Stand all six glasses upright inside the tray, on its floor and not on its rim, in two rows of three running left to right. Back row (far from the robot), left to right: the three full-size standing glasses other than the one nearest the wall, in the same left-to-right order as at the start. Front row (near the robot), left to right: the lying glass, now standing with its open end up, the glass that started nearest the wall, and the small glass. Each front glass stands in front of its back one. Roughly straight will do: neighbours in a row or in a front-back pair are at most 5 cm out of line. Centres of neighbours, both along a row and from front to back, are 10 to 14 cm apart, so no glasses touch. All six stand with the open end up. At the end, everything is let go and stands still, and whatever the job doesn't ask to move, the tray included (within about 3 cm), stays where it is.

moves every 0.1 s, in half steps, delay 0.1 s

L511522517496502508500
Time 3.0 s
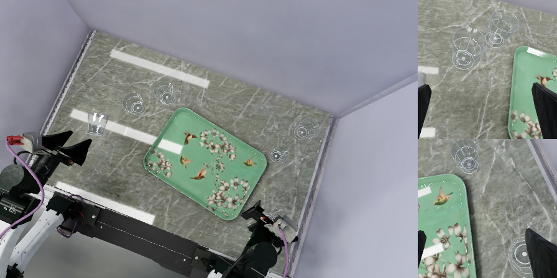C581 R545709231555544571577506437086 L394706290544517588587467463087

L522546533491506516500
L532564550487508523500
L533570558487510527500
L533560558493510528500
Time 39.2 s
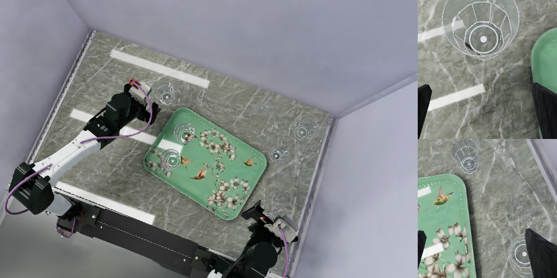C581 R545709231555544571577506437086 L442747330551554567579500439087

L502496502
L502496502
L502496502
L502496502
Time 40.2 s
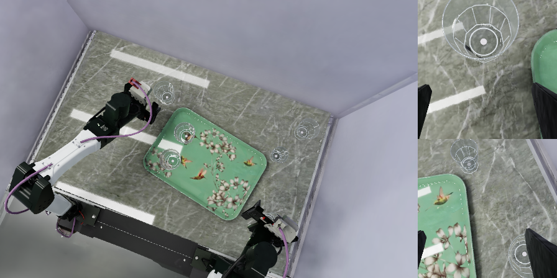C581 R545709231555544571577506437086 L442747330552554567579500438087

L507526512
L515554523500498500500
L520576531
L524586537500496500500
L528572539
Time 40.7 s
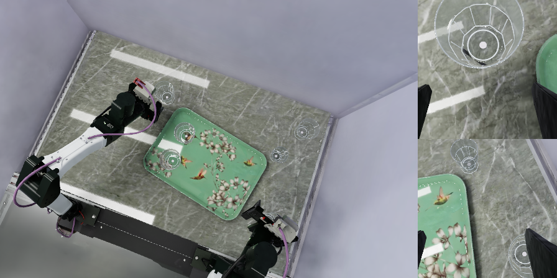C581 R545709231555544571577506437086 L444756333552555566579500438087

L530550542504496496500
L524524533506496494500
L520514531506496496500
L519510527504496496500
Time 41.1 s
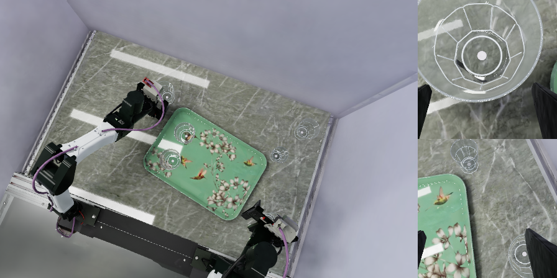C581 R545709231555544571577506437086 L448766338551555566579500438087

L519514527
L515518519
L509518514
L507514512
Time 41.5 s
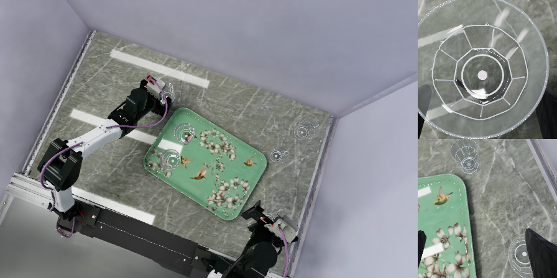C581 R545709231555544571577506437086 L451768342552553567579500439087

L509512512
L507510510
L506512510
L506512508
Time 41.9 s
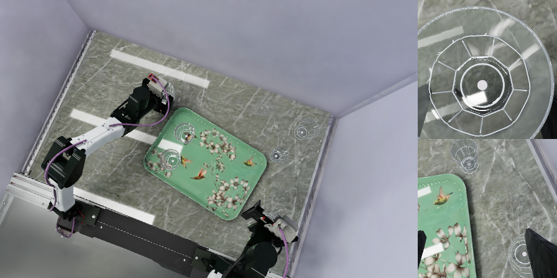C581 R545709231555544571577506437086 L452769344552553567579500439087

L504510506
L500508502
L498506500
L498506500
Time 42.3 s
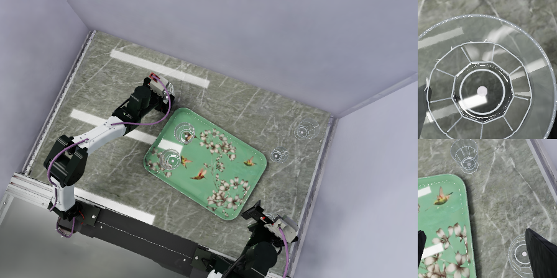C581 R545709231555544571577506437086 L453770345552553567579500439087

L498506500
L498506498
L498506498
L498504498
L500506498
L500504498
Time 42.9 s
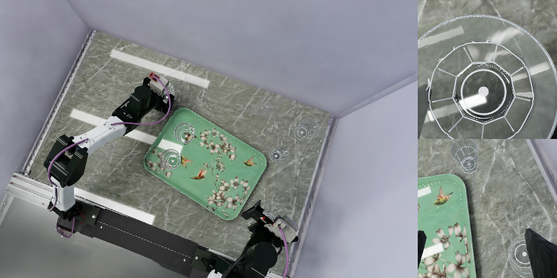C581 R545709231555544571577506437086 L453770345551553568580500440087

L500504498
hold
hold
hold
L500500498500502500460
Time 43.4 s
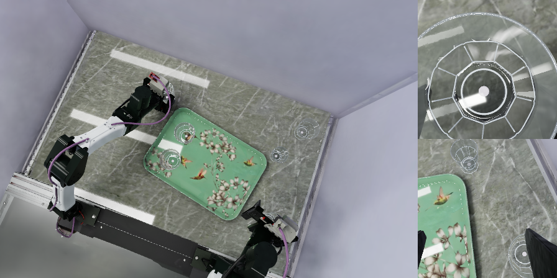C581 R545709231555544571577506437086 L453771345551553568580500440087

L500500498500502500460
L500500498500502500460
L500500498500502500460
L500500498500500500460
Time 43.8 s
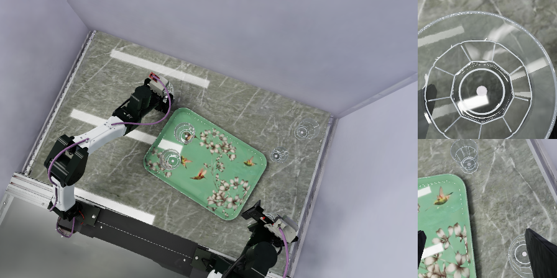C581 R545709231555544571577506437086 L453771345551553568580500440077

L500476498
L500454498
L500408498
L500364498500496500490
L502368498
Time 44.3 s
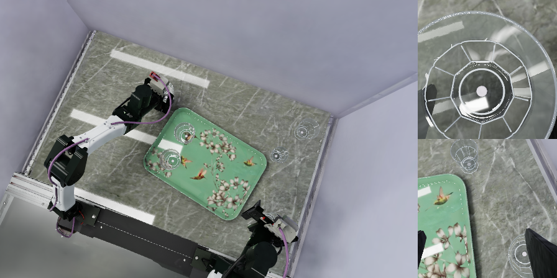C581 R545709231555544571577506437086 L452770345550556566580500440077

L502380500508496494490
L500418496508498494490
L498456494
L498466494
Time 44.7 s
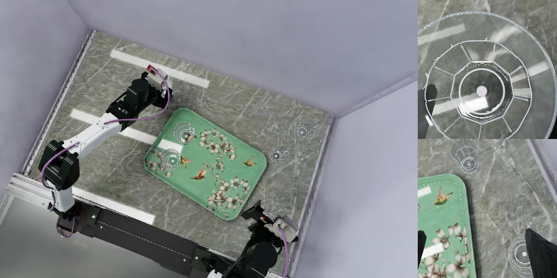C581 R545709231555544571577506437086 L453758346549555567581500441077

L502462496504500496490
L504460500506500494490
L504460502506498494490
L504466502506498494490
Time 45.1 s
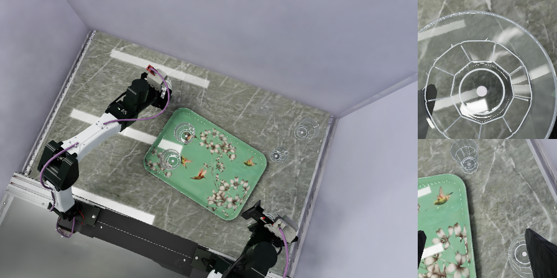C581 R545709231555544571577506437086 L452757345549556567581500441077

L502480502
L502494504
L502504504
L502506502
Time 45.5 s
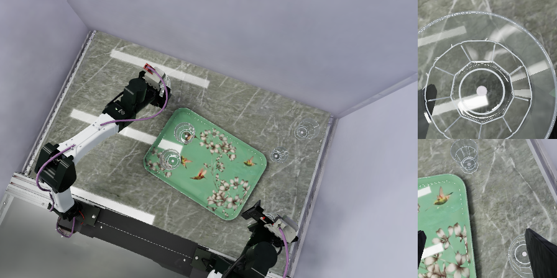C581 R545709231555544571577506437086 L452753345549554569581500442077

L502506502
L502506502
L502506502
L502506502
L502506502
L500508500
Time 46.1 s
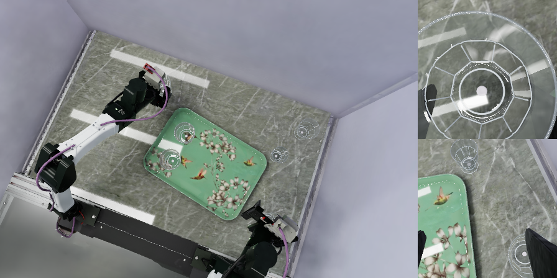C581 R545709231555544571577506437086 L452753346549553569581500442077

L500508500
L500508500
L511466487498496502490
L521424473498492502490
L538414452498490502490
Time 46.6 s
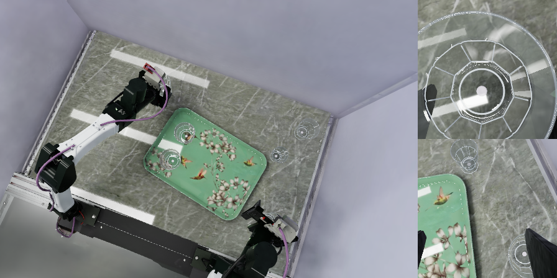C581 R545709231555544571577506437086 L453751346549553570582500443077

L547418434500490502490
L540440424498488502490
L517462443496488504490
L515474449496486504490
